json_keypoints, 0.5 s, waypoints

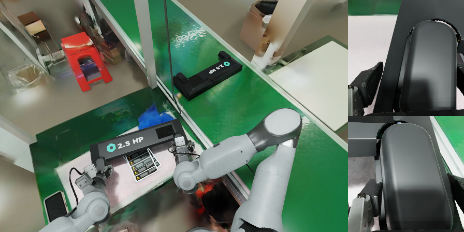R 445 -275 76, 60 -40 -69, -37 -91 20, 68. L 530 124 80, 68 -8 -73, 1 -99 11, 75. Camera 132 -33 939, 46 -28 -84, -52 -85 0
{"right": {"points": [372.2, -227.7, 158.6, 460.6, -235.6, 66.7, 428.4, -315.2, 84.4]}, "left": {"points": [448.8, 132.5, 168.0, 531.0, 76.4, 85.8, 529.8, 170.6, 75.0]}}

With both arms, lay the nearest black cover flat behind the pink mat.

{"right": {"points": [518.7, -121.2, 161.8, 601.7, -142.3, 74.5, 587.2, -186.7, 84.4]}, "left": {"points": [566.1, 243.6, 167.7, 649.8, 212.7, 83.0, 645.5, 266.8, 76.6]}}
